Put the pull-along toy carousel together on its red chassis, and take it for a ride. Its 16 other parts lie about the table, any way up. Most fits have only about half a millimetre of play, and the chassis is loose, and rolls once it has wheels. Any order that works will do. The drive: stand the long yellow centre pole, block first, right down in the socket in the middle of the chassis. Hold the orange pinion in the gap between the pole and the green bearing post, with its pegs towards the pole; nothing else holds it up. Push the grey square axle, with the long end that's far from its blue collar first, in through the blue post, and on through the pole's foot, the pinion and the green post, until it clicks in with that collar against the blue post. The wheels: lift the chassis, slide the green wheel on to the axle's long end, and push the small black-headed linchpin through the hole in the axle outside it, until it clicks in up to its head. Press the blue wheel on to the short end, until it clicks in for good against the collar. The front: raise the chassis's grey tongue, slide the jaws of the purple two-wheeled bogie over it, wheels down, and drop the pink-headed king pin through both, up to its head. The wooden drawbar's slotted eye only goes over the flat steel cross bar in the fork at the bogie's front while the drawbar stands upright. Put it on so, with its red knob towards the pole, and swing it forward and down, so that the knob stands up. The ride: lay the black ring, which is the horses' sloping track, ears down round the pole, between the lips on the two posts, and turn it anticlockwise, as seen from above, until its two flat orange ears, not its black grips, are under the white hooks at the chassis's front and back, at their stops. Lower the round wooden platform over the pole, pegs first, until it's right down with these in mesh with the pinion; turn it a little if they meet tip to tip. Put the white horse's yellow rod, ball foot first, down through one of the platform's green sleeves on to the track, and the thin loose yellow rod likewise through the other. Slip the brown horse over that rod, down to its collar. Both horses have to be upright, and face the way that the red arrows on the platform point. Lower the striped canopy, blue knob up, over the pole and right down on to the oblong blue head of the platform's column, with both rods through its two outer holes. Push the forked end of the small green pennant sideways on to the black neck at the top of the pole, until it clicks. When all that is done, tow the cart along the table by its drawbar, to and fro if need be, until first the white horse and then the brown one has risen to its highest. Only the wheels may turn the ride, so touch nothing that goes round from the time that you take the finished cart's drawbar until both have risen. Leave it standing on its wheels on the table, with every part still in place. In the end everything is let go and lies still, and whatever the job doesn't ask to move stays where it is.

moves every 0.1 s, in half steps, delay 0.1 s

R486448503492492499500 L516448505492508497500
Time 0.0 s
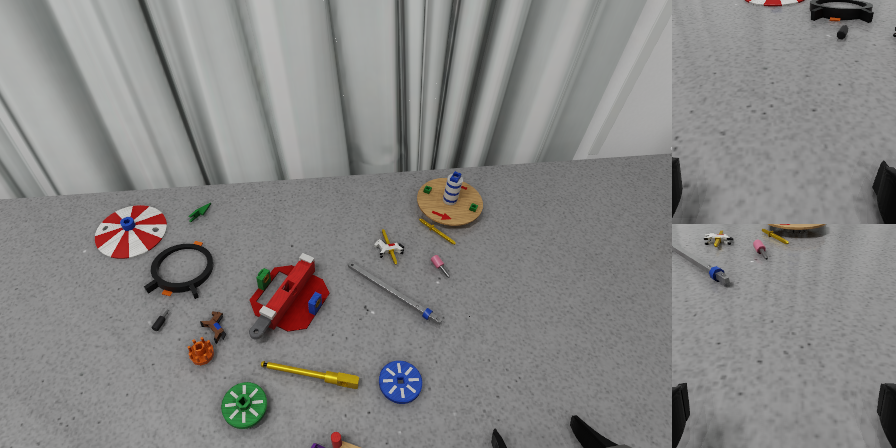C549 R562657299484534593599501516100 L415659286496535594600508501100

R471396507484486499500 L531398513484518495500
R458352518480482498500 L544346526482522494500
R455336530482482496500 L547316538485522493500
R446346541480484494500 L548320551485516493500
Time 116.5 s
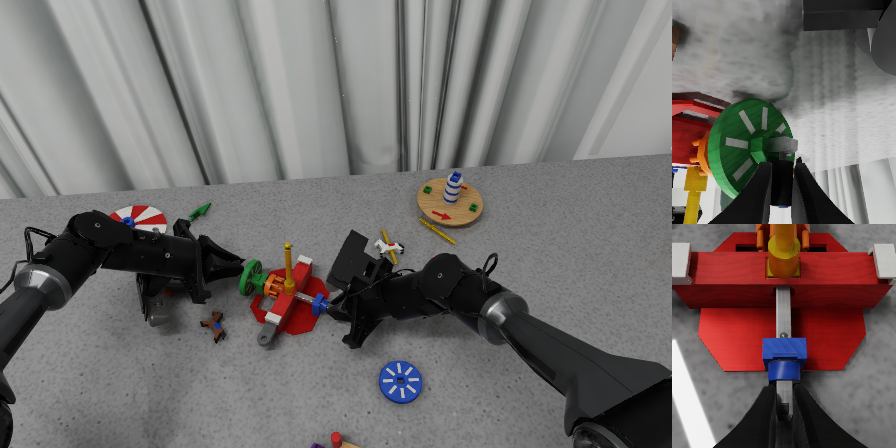C549 R499660345437574526538500592008 L461653360569565531462496592010

L494524497
L494526495494500503492
L492528495493500505492
L493532493493500505492
L491538493491500505492
L491544493491502507492
L489548491489502507492
L489550491489502507492
L489548491489502507492
L491548491489500507492
L491548491489500507492
L491548493489500507492
L489548491489502507492
L489548491489502507492
L491548491489502507492
L491548491489500507492
L496520498496500504492
L500492502502498500492
R500500500500500500527 L500496500500498500514
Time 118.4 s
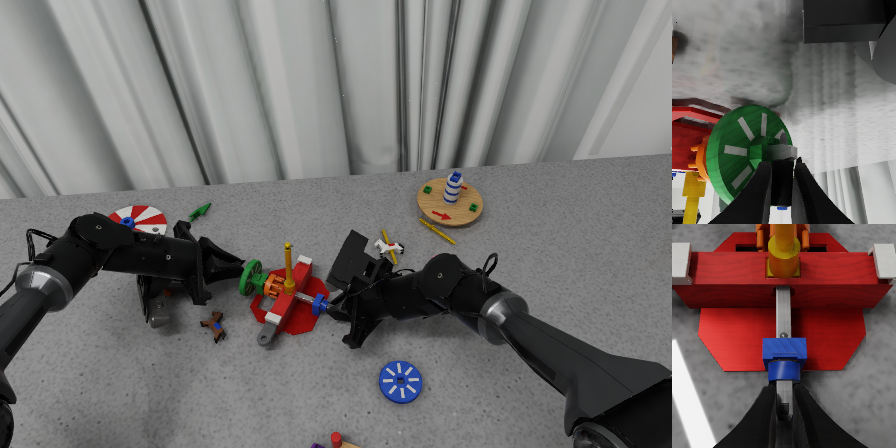C549 R499660345437574526538500592008 L461654360569565531462497592010

R500500500500500500527 L498500500500500500512
R500500502500500500515 L498500500500500500508
hold
hold
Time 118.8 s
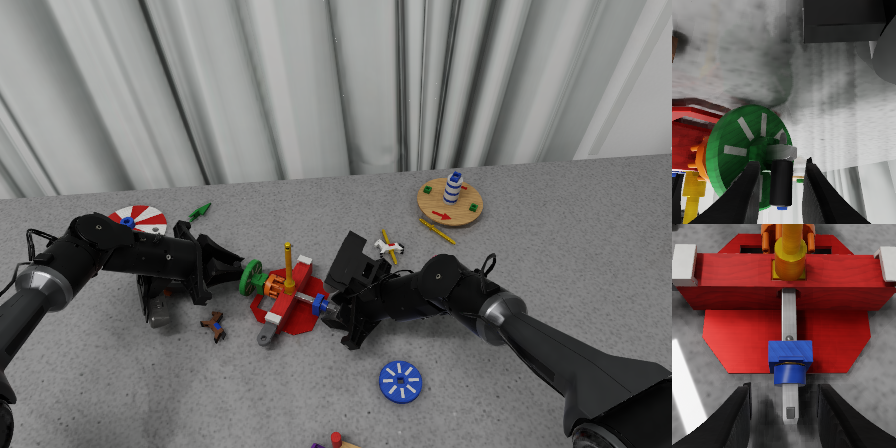C549 R498660344437574525538500593034 L461654360569565531462497592021

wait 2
R523474492 L475476488
R546448484 L452454477
R538418455511482487500 L458458480
R519402429520464476500 L478472482
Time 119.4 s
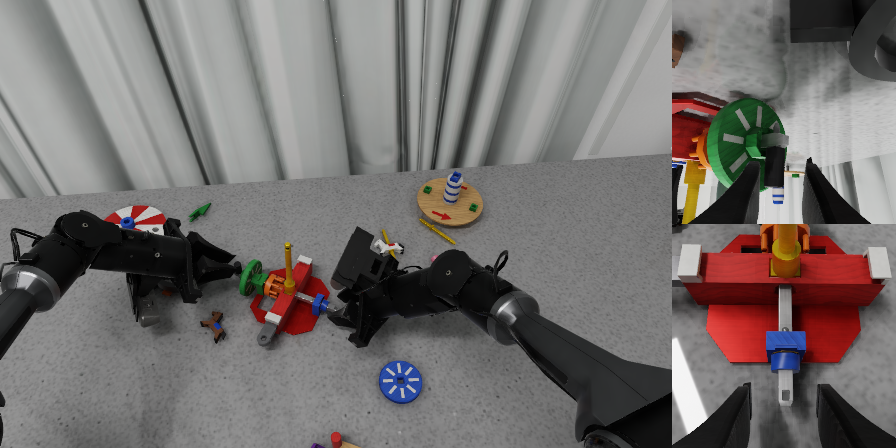C549 R503654342438574525535498593034 L455649360569565533460496591021

R508422416527450464540 L495492487
R508448414528444456540 L503498490
R515478423529446452535 L503498490
R520494434531446451516 L503498490
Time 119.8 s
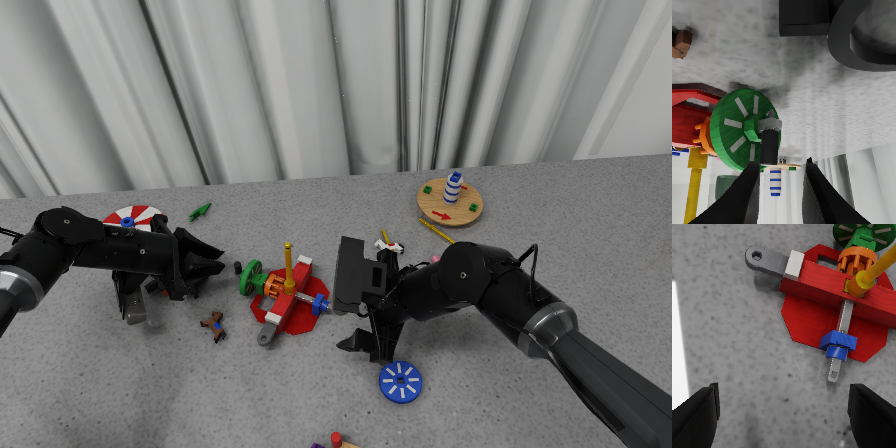C549 R504644329446582518507483598073 L455648359569565533460496592021

R527504444531446451506 L503498492
R531510453531446449500 L503498494
R534514461531446449500
R537518467531446447500
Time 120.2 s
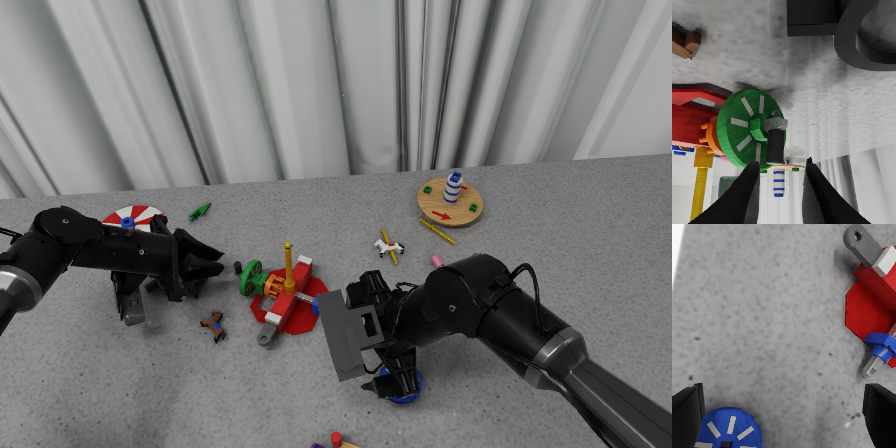C549 R507643319465592517469471591084 L455648358569565532461496592021

R540524476531444447500
R544530480531444445500
R545530488531446443500
R545530494532446441500
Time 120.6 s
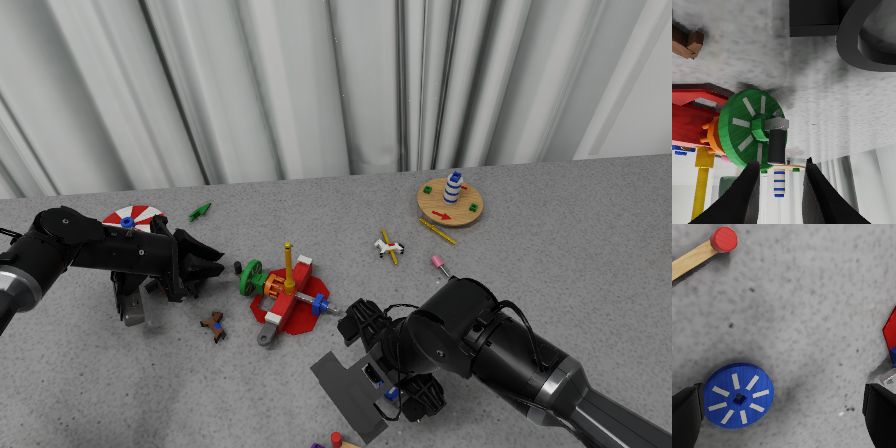C549 R513645313483595524435470570084 L455648358569565532461496592021

R542532502530446440500
R541532508530446440500
R537534513529452446500
R535532517527458452500
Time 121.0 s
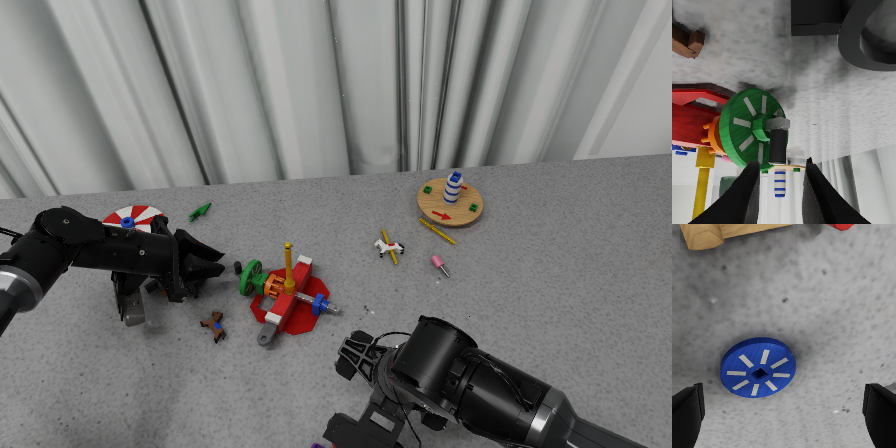C549 R517649311500594535412484544084 L455648358569565532461496592021

R526532521524466462500
R518530522521472468500
R512520521516480477500
R510514519512486483500
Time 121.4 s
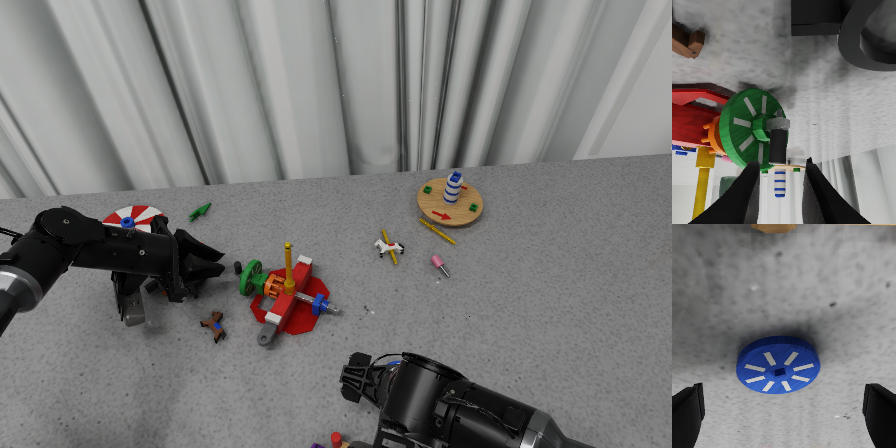C549 R520653311508589545404495527084 L455648358569565532461496592021

R510510517509490487500
R511510515507492487500
R511508515507492487500
R511508515507492487500
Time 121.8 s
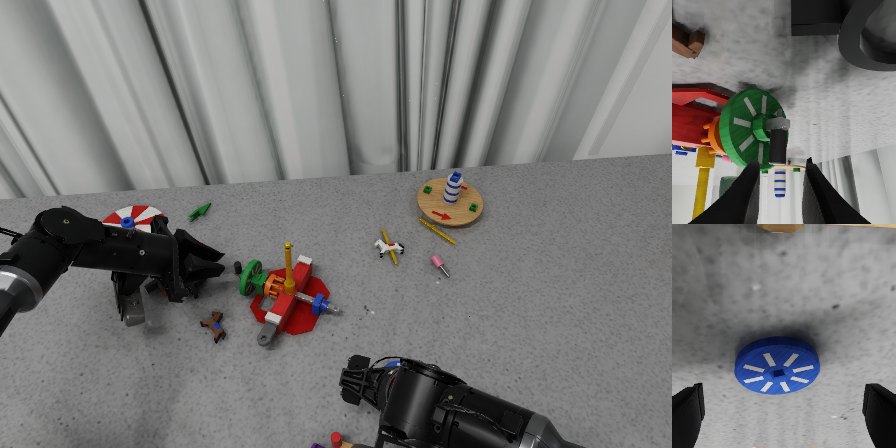C549 R521654312508589546404496526084 L455648358569565532461496592021

R509508515507494489500
R505508511505496492500
R503504506
hold
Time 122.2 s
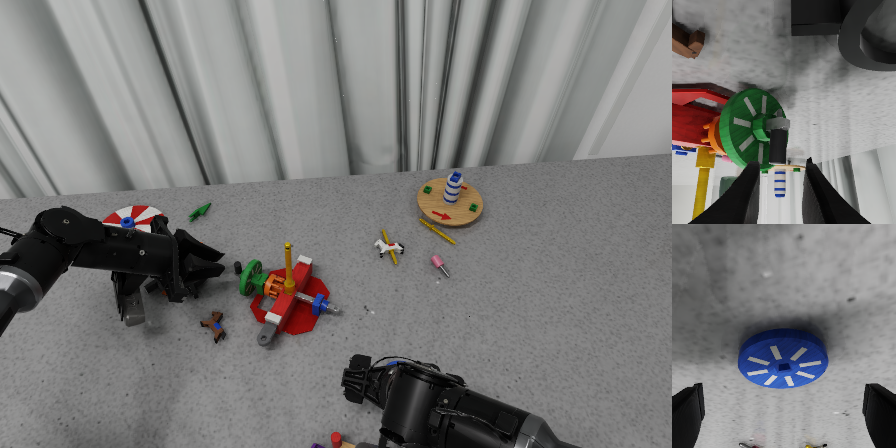C549 R522654314511587549403499523084 L455648358569565532461496592021

hold
hold
R502488502493512507500
R501476506487524515500
R499482510484528517500
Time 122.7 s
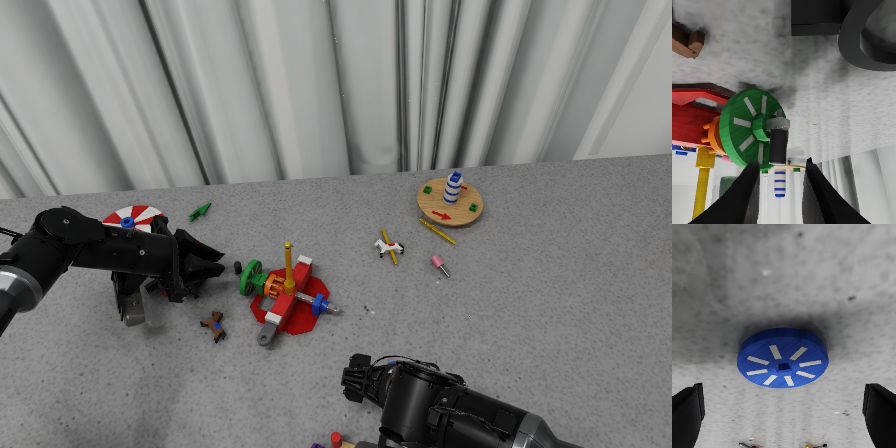C549 R521654314510587548403498525084 L455648358569565532461496592021

R501496508485528515500
R502506504485522513500
R500506504487520513500
R498502504489520513500
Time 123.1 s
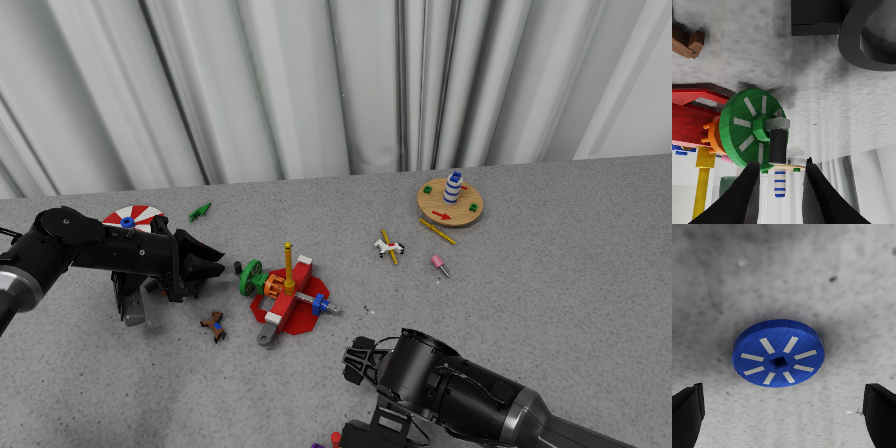C549 R522654316510592539408494538084 L455648358569565532461496592021

R498498504493514509500
R498494502495510508500
R498492500497508506500
R496492500497506506500
